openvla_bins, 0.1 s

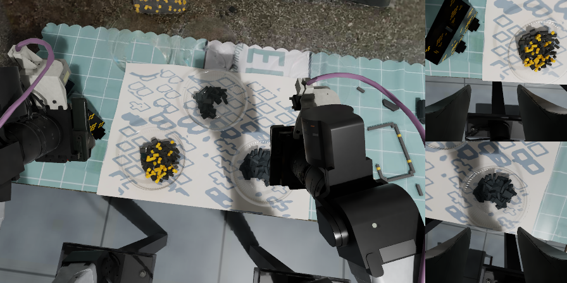R 138 33 547, -8 -33 94, 100 -5 7, 55. L -251 -4 549, 4 -27 96, 100 5 -3, 55. Camera 771, 0 -23 -97

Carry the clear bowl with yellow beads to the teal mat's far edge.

117 126 134 133 126 126 139 129 130 133 129 129 126 139
